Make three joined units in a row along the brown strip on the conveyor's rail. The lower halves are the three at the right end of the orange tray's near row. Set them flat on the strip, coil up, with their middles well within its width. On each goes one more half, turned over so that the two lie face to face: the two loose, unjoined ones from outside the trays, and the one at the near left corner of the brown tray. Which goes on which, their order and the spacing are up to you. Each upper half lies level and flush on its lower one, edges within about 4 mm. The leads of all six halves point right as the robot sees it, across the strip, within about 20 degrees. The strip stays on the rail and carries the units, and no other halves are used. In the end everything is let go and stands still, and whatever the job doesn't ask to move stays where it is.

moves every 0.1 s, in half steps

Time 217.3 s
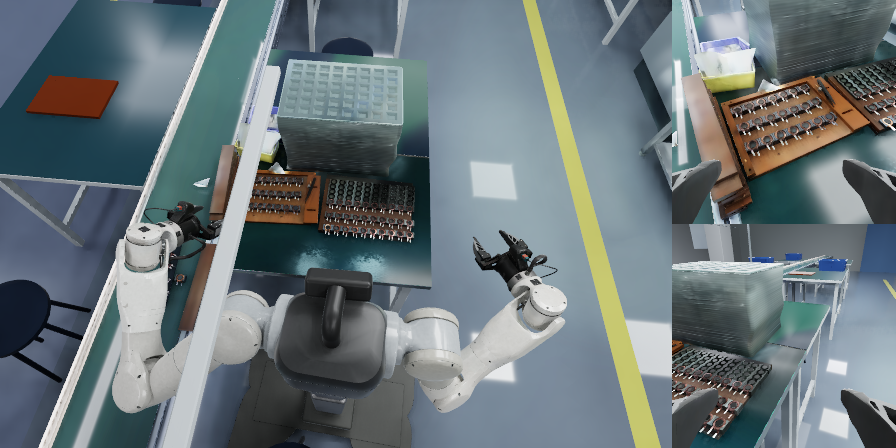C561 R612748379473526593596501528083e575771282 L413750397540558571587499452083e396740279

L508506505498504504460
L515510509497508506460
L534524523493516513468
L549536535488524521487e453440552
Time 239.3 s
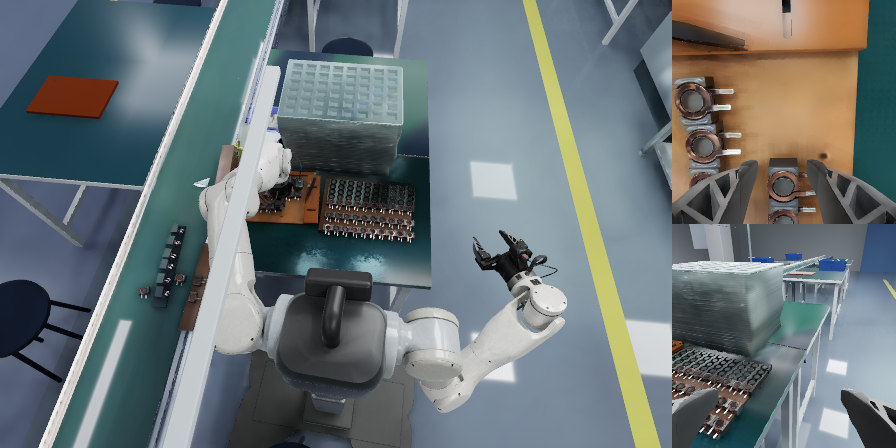C561 R612748379473526593596501528083e575771282 L456801438501600500493500400034e441694372

L488530501
L490524501
L492514501
L496506502
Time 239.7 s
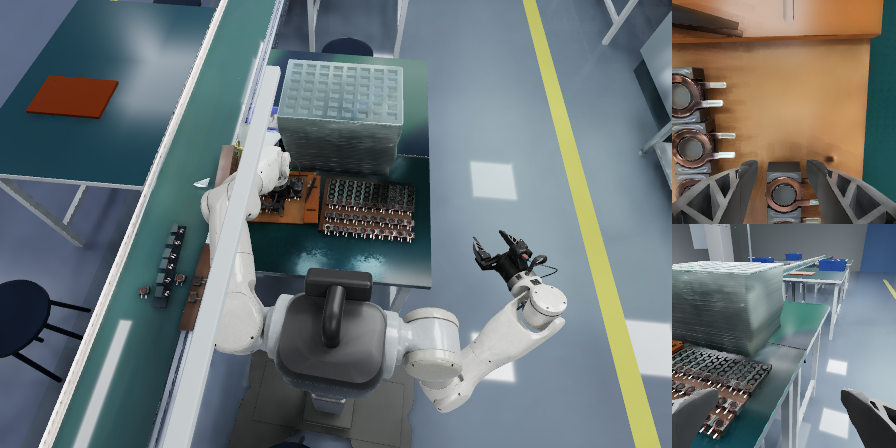C561 R612748379473526593596501528083e575771282 L455805438501600500493500400034e441697372

L496504500e510498501
L496502498e510496501
L496498502
hold
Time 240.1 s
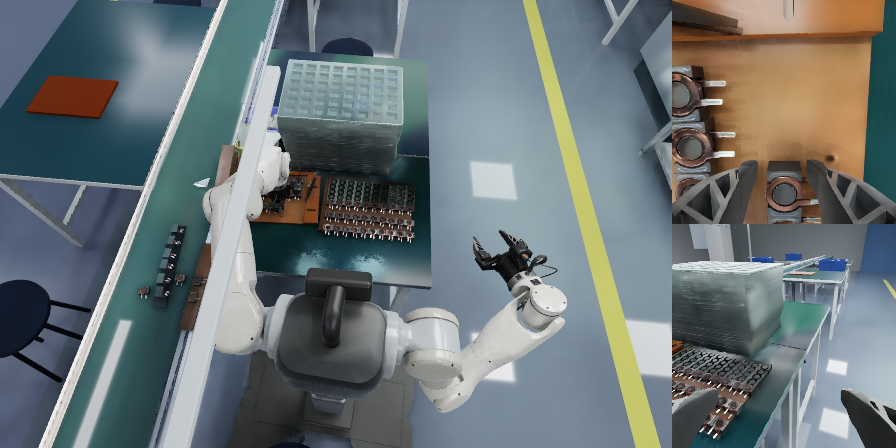C561 R612748379473526593596501528083e575771282 L455805438500600501493501400034e442697373

hold
hold
hold
hold
L498502498500498502476
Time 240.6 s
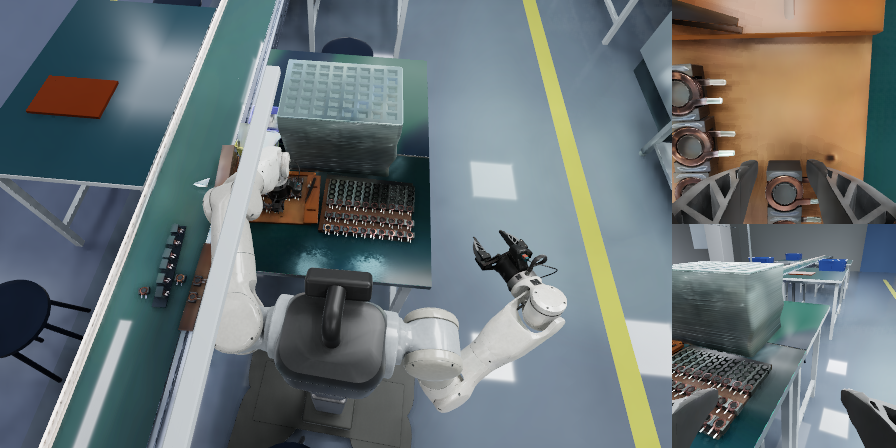C561 R612748379473526593596501528083e575771282 L455805438500600500494500400028e442697373

L500500500500498502476
L500500500500500500487
L498500500500500500490
L498500500500500500490
L500500500500500500490
L500488500
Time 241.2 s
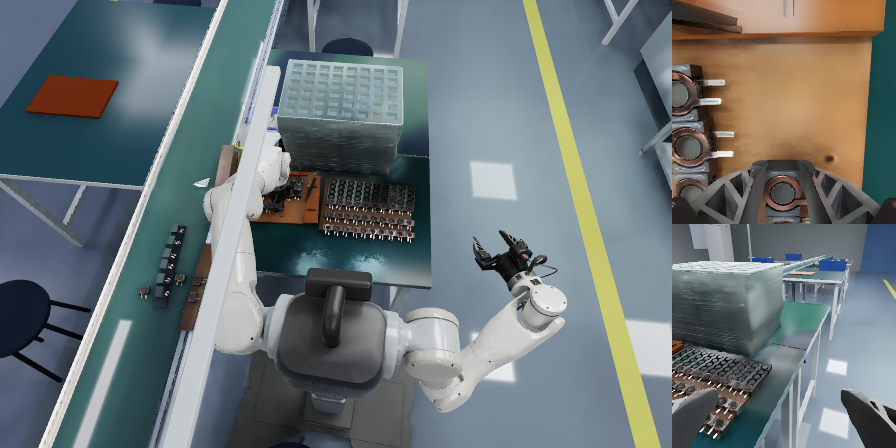C561 R612748379473526593596501528083e575771282 L455805438500600500494500400021e442696373

L500474500
L496450498502498500490
L493438493500496500490
L476452476500486500490
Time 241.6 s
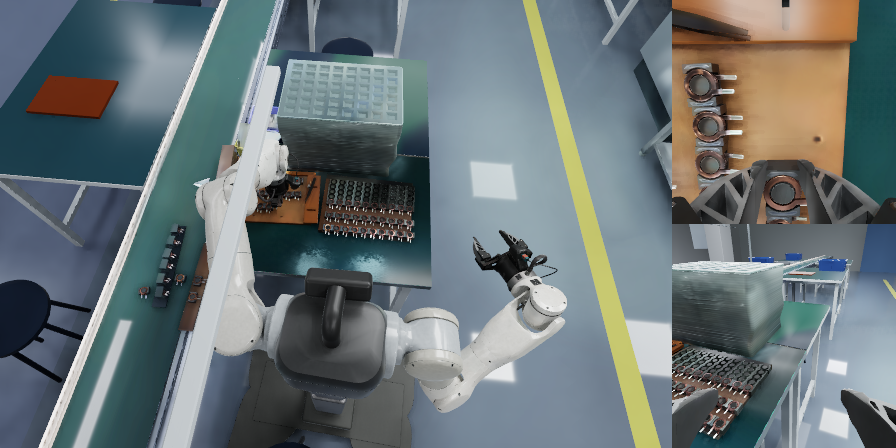C561 R612748379473526593596501528083e575771282 L453795437500600501497501400021e439688370

L460476458500478500490
L438494432498470500490
L427498419500462500490
L418500408498458500490
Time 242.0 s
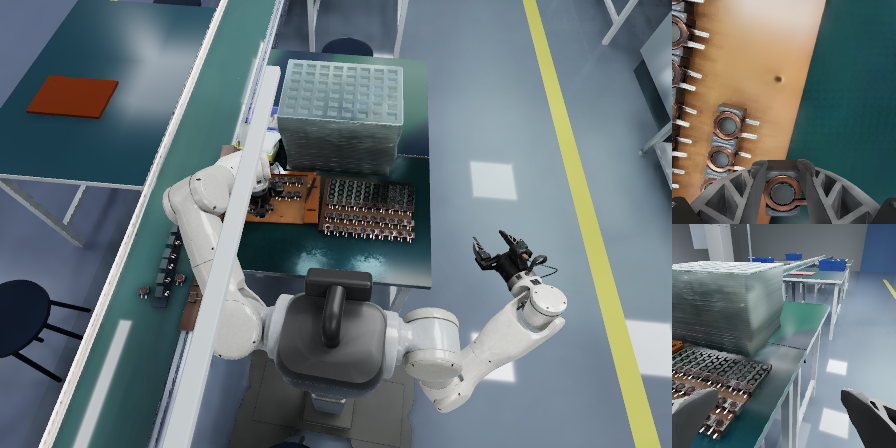C561 R612748379473526593596501528083e575771282 L439794423500600501523501403021e425679363

L421500406498458498490
L417500406498458500490
L419500406498458500490
L418500410500456498490e408502413
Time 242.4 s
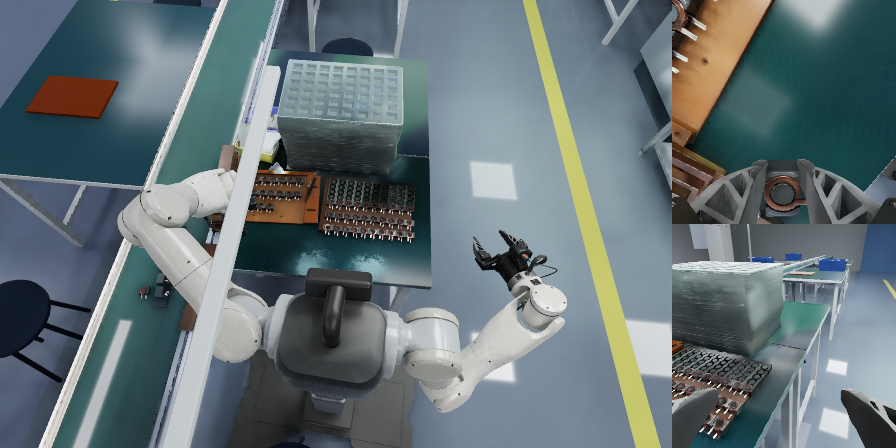C561 R612748379473526593596501528083e575771282 L420794404499600500553501415021e407675348

L418500410500456498490e409512403
L422500408500456498490
L424498408500456498490
L433498401500456500490
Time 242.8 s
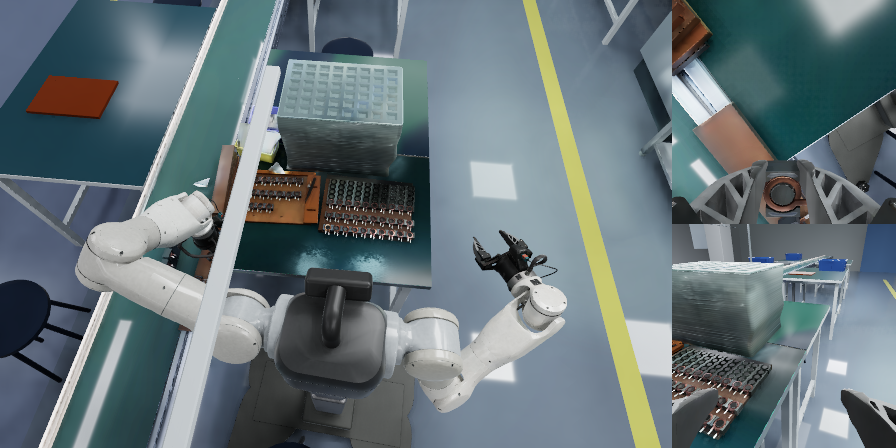C561 R612748379473526593596501528083e575771282 L402794384499600500579501438021e392676327

L442498398502456500490
L458500390500456498490e509448433
L463498384500456500490e523434446
L467498384500458500490
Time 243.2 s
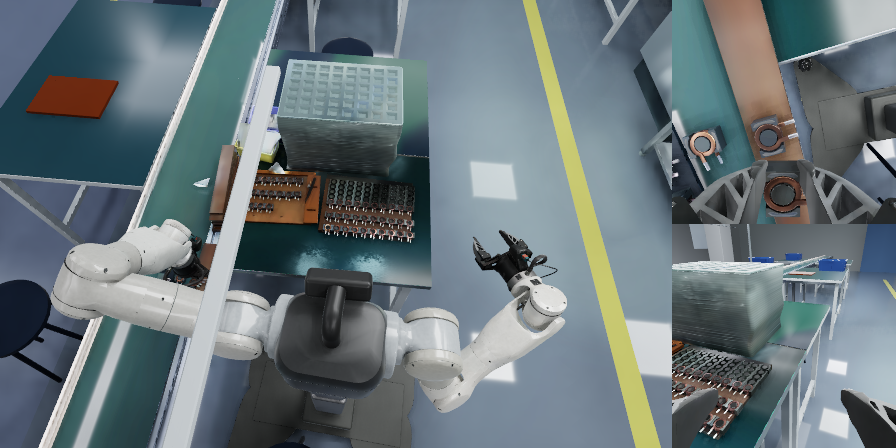C561 R612748379473526593596501528083e575771282 L392794360500600500595500468021e392668312

L473498387500460500490
L478500412500468500490
L484504432500476500490
L490524463500486500490
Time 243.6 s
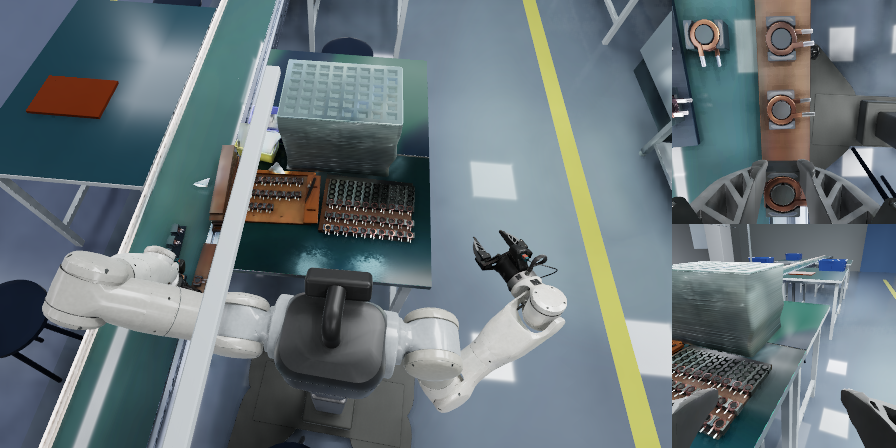C561 R612748379473526593596501528083e575771282 L388796343500600501599500489021e396662306

L496542483500494500490
L499546494
L496542498
L496526502
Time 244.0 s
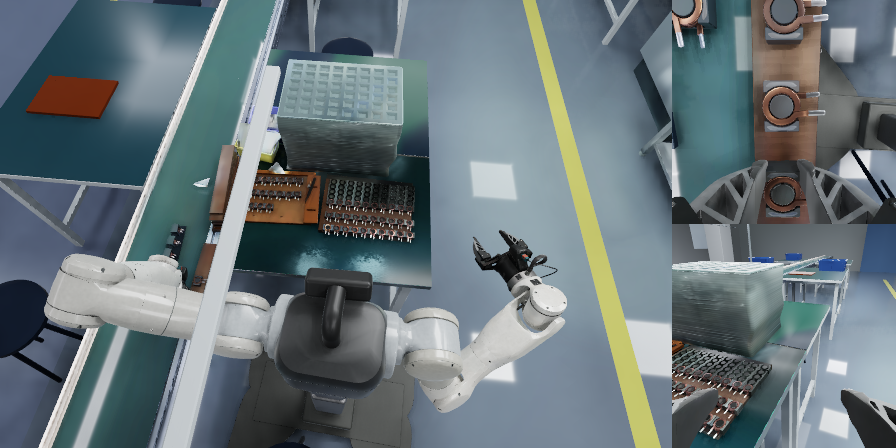C561 R612748379473526593596501528083e575771282 L388804342500600500600500491021e392668308

L498514500
L496506502500500502514
L498502500500500502514
L498498502500500500510
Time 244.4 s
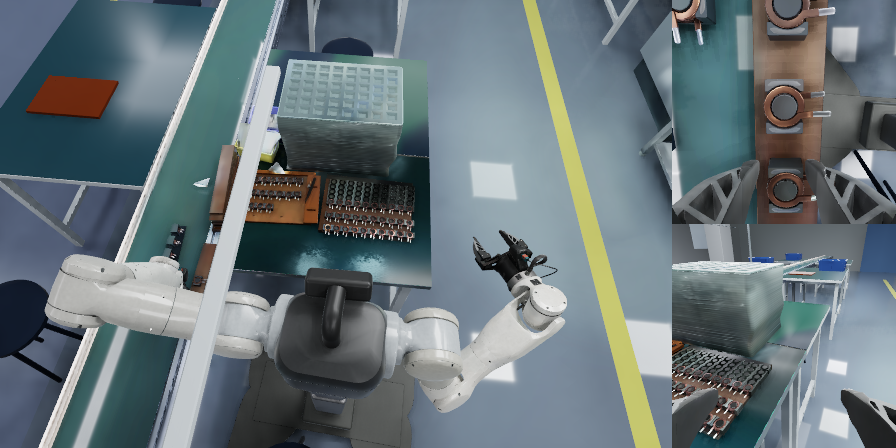C561 R612748379473526593596501528083e575771282 L388805341500600500600500491033e391669309

hold
hold
hold
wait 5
L500488500
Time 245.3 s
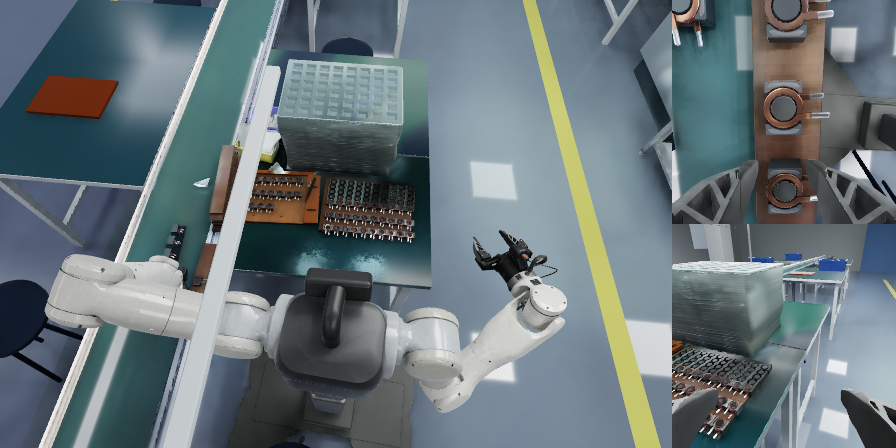C561 R612748379473526593596501528083e575771282 L388805342500600500600500491034e392668308

L500476500
L508458505500504500500
L515444509500510500500
L532458525502524500500
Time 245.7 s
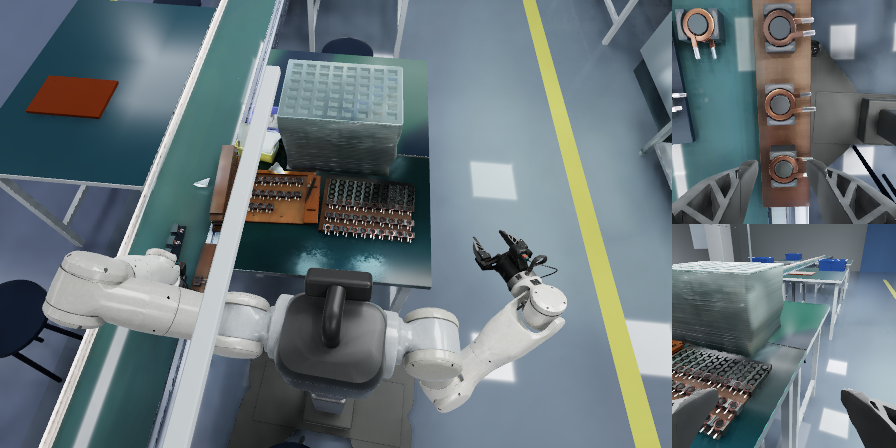C561 R612748379473526593596501528083e575771282 L389796343499600500599501485034e395662307

L547480535502536498500
L568492547500550496500
L579498556500560498500
L589500561502564496500
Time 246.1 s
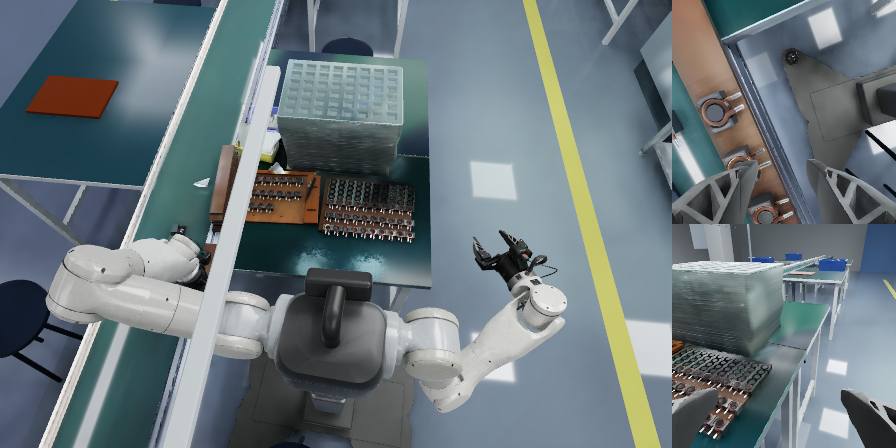C561 R612748379473526593596501528083e575771282 L403794354500600501585500448034e395664311

L587500561502566496500
L586500563500566496500
L586500563500564496500
L590500569503562494500
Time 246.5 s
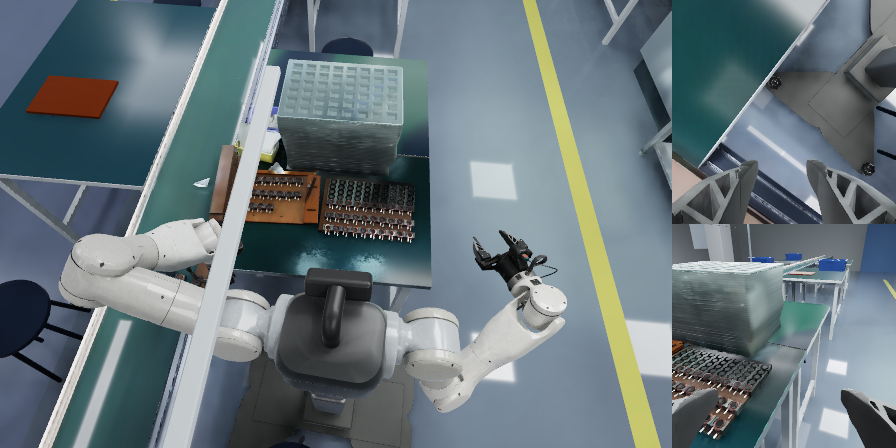C561 R612748379473526593596501528083e575771282 L421793368503600501550499413034e393671320

L598500572503562490500
L599500574504554484500
L599502576504546480500
L597502580504536474500
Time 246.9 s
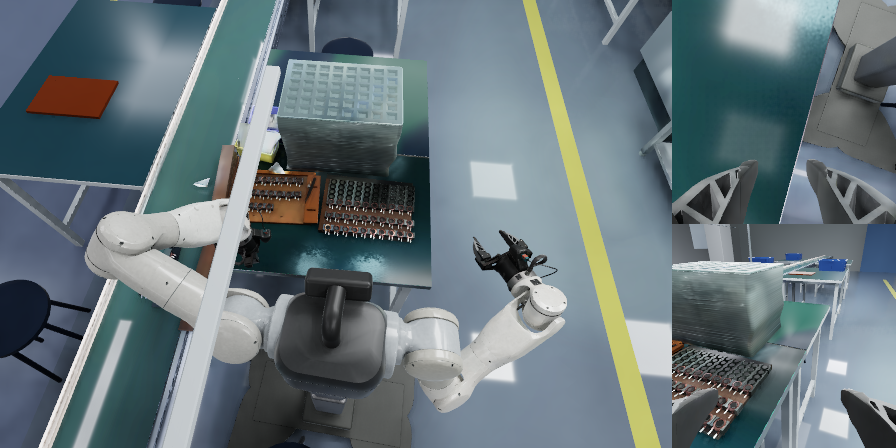C561 R612748379473526593596501528083e575771282 L443793384517599501513498401034e397677336

L597500580503530470500
L595500579503520466500
L597502580502512462500e527546557
L595502577500510460500e529556557
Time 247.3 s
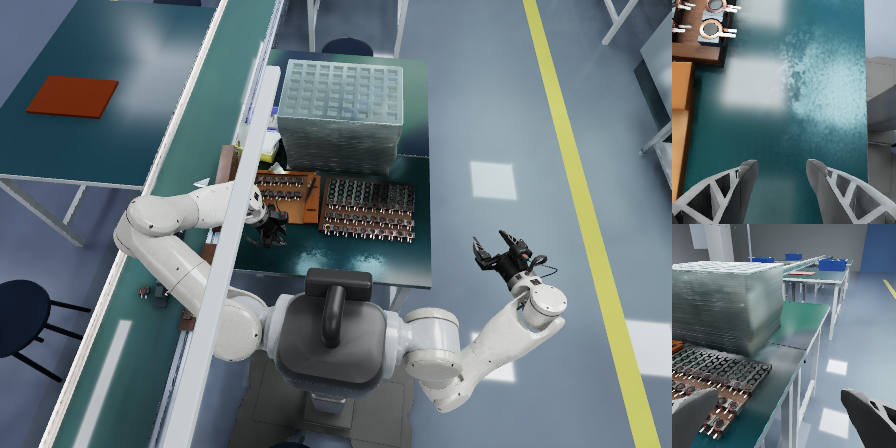C561 R612748379473526593596501528083e575771282 L465792400543590498498499400034e404684350

L595500581500508460500
L587502577500506462500
L579502572499506464500
L557516556500504474500
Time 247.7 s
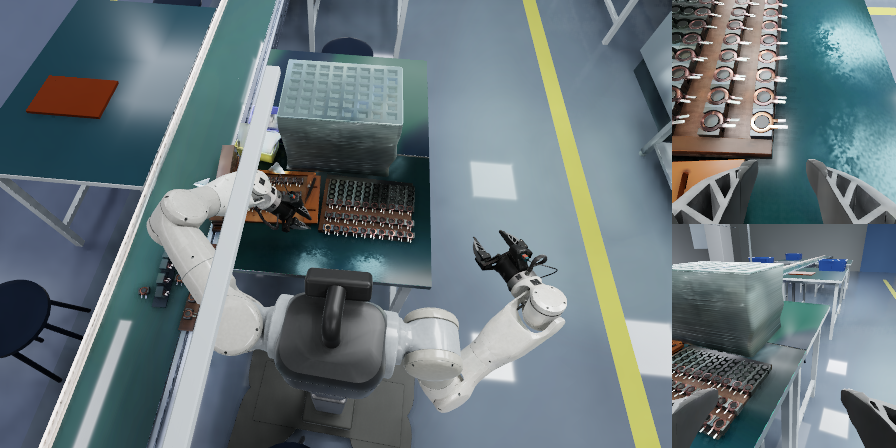C561 R612748379473526593596501528083e575771282 L483792415566575494491499400034e413695361

L538528542502502484500
L518532520501500492500e538524524
L505530509e531508517
L496518504
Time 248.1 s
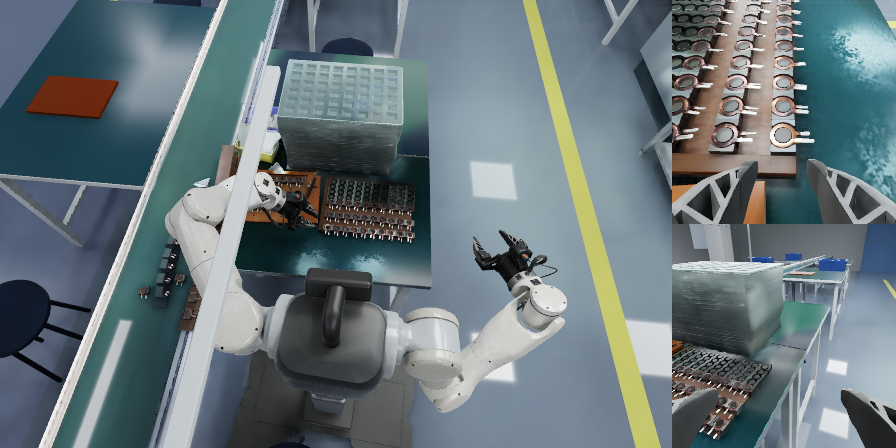C561 R612748379473526593596501528083e575771282 L488798418570571494491500400034e420700366

L498506502
hold
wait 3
L506506501
L512514499
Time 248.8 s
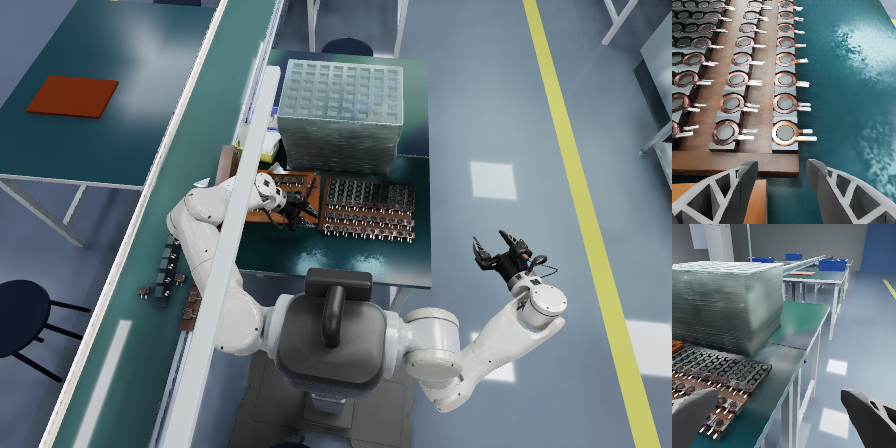C561 R612748379473526593596501528083e575771282 L488799419570571494491501400034e422701367

L520522496
L526526497498502498500e536508518
L526526499e542506518
L516526500
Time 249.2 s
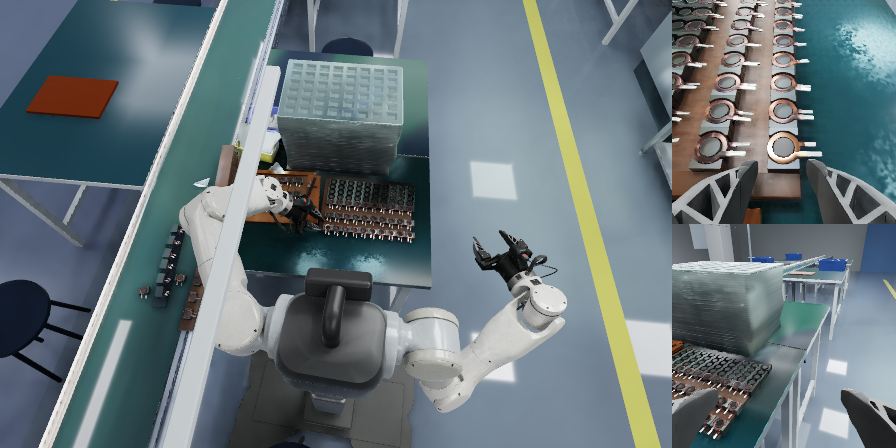C561 R612748379473526593596501528083e575771282 L493804418571570493490500400034e428703369

L508516499
L506508499
L502504500500500500476e516494506
L502502500500500500476e514492505
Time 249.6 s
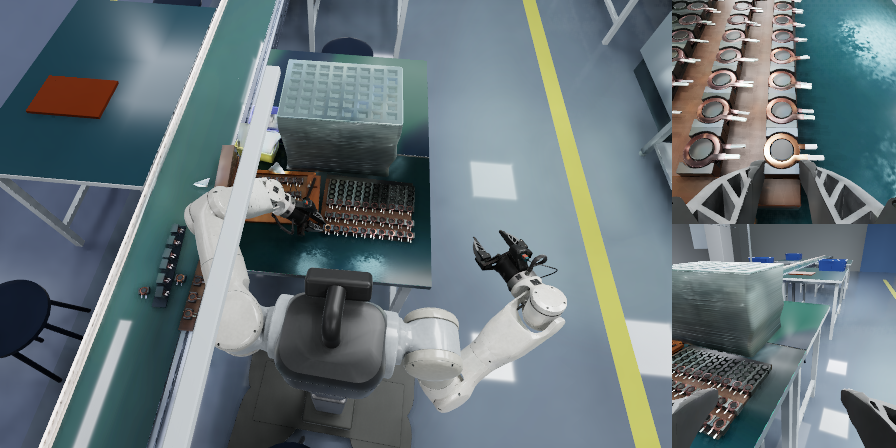C561 R612748379473526593596501528083e575771282 L495806418571570493490500400022e430703370

L498500502502502502487
L498498502502500500490
L498498502500500500490
L498500500500500500490
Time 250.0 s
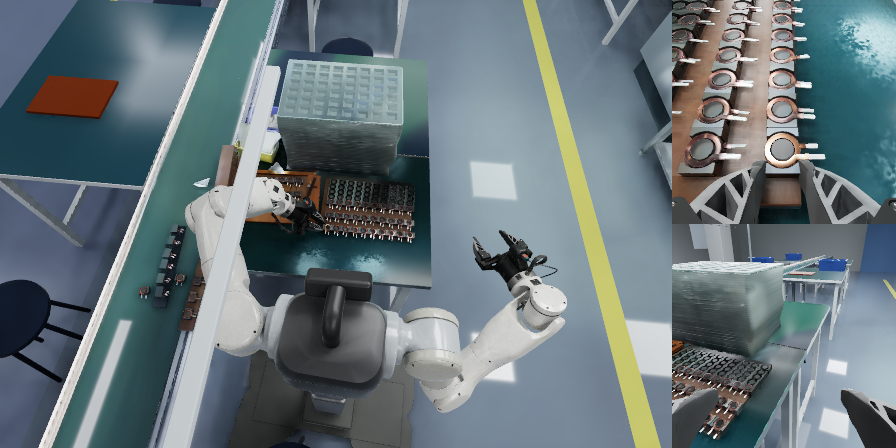C561 R612748379473526593596501528083e575771282 L494806418571571493490500401021e431703370

hold
hold
hold
hold
L500486500
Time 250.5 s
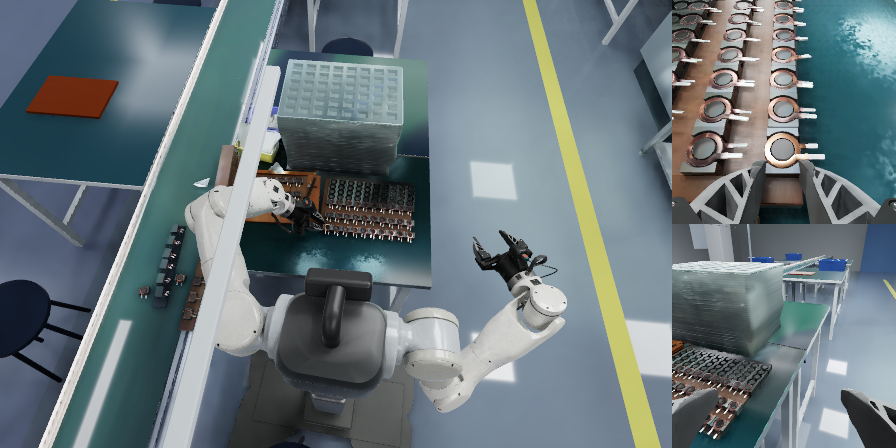C561 R612748379473526593596501528083e575771282 L494806418571570493490500400021e430702370

L500470500
L494448499500500504490
L486436495497498506490
L463450486494492516490
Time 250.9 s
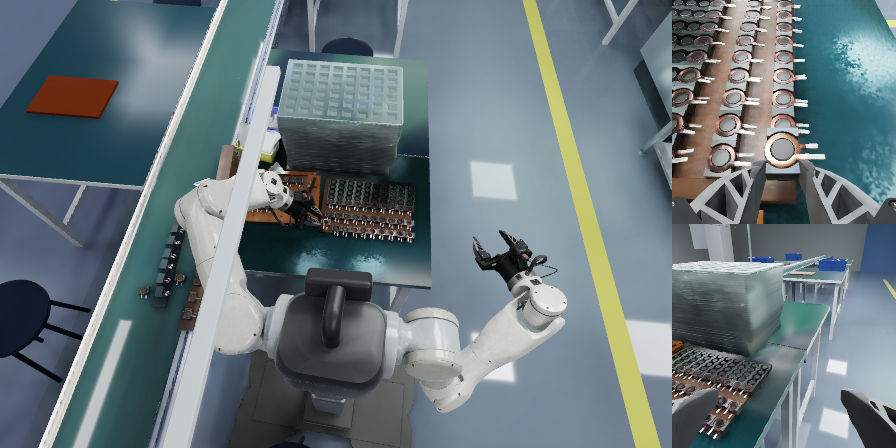C561 R612748379473526593596501528083e575771282 L492796417568573494492499400021e427693368

L438474478489488527490e492430481
L409490467486484539490e494428477
L389494461483480549490
L378494456483478553490
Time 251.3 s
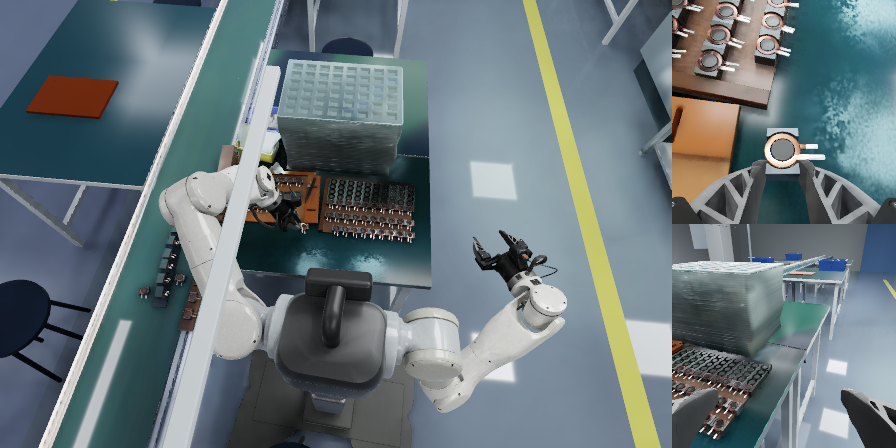C561 R612748379473526593596501528083e575771282 L470794411542590492508488401021e426679363

L376492456483478555490
L375492458481478554490
L373494458481476554490e509476491
L373494458483476555490e507488495
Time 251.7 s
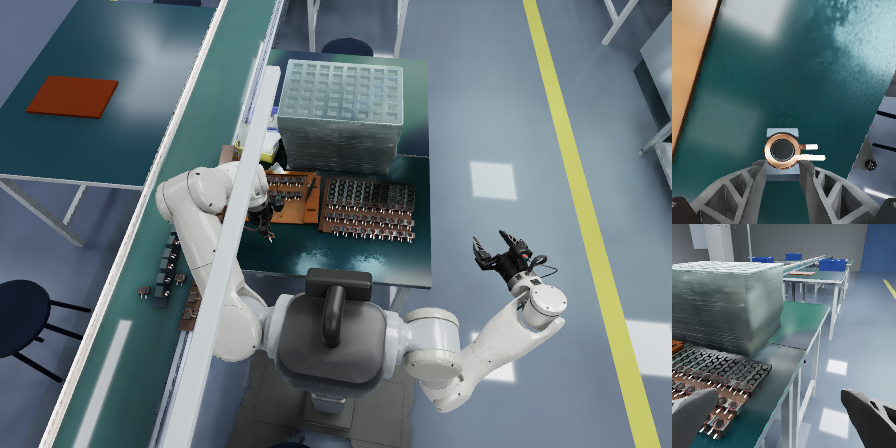C561 R612748379473526593596501528083e575771282 L443793402504598483532483407021e429671361

L374492456481476552490
L373492458481478554490
L371494461482478557490
L373494460483478555490
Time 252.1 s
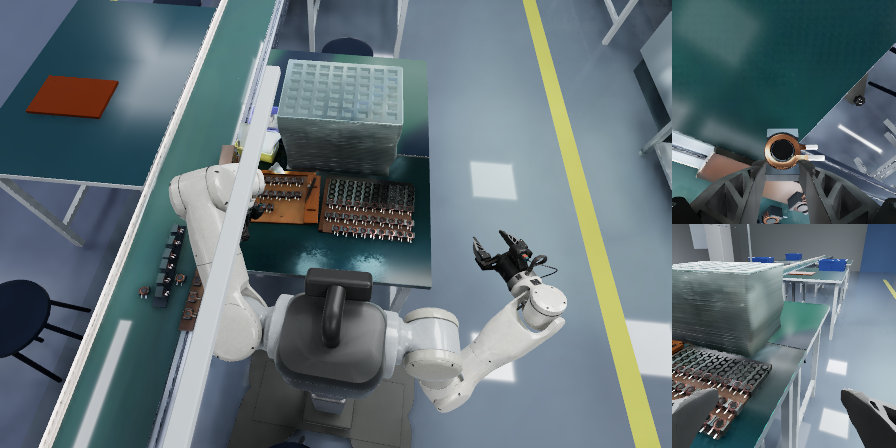C561 R612748379473526593596501528083e575771282 L415791392470590467554488417021e435672363

L375492460483478553490e528540527
L397494468486480545490
L418496476488484537490
L449514487494492524490
